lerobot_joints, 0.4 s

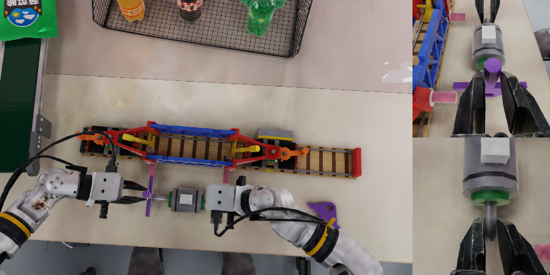R joints -35 -58 43 -31 26 43 45, 211 -45 33, 3 60 -80, 100 -4 1, 12. L joints -41 84 -60 -8 -53 -14 -57, 218 105 92, -2 -87 -49, -100 4 -2, 13. Camera 139 -29 850, 26 1 -97, 3 -100 0
{"right_j1.pos": -34.7, "right_j2.pos": -58.0, "right_j3.pos": 43.2, "right_j4.pos": -31.0, "right_j5.pos": 25.8, "right_j6.pos": 43.3, "right_j7.pos": 45.0, "right_grip.pos": 14, "left_j1.pos": -40.5, "left_j2.pos": 84.2, "left_j3.pos": -59.6, "left_j4.pos": -7.8, "left_j5.pos": -53.4, "left_j6.pos": -13.7, "left_j7.pos": -56.9, "left_grip.pos": 16}

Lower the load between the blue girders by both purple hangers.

{"right_j1.pos": -34.7, "right_j2.pos": -58.0, "right_j3.pos": 43.2, "right_j4.pos": -31.0, "right_j5.pos": 25.8, "right_j6.pos": 43.3, "right_j7.pos": 44.9, "right_grip.pos": 0, "left_j1.pos": -41.2, "left_j2.pos": 83.3, "left_j3.pos": -59.7, "left_j4.pos": -9.8, "left_j5.pos": -52.5, "left_j6.pos": -11.8, "left_j7.pos": -54.8, "left_grip.pos": 0}
